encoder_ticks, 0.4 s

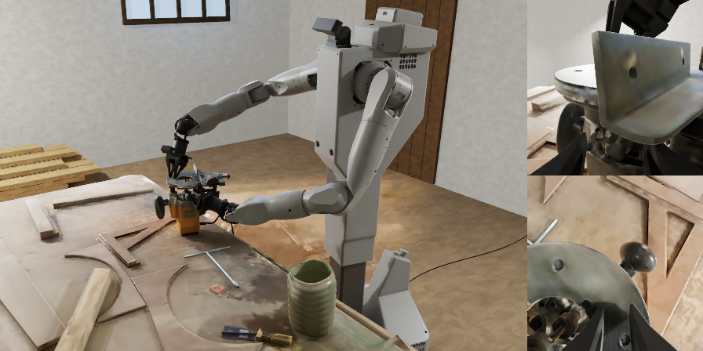R joints -55 -57 69 84 -47 -43 29, 683 -303 266, 37 36 -86, 71 -70 1, 21. L joints 27 10 -58 -63 30 -27 11, 616 -214 205, 56 -81 17, -82 -57 0, 44. Camera 1022 1690 990, -33 -88 -34, -94 35 0
1425,1397,2835,2998,1517,1560,2378,21,2350,2160,1385,1331,2392,1737,2168,44

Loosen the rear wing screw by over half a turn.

1429,1399,2838,3000,1520,1556,2372,20,2297,2113,1395,1324,2272,1701,1930,46
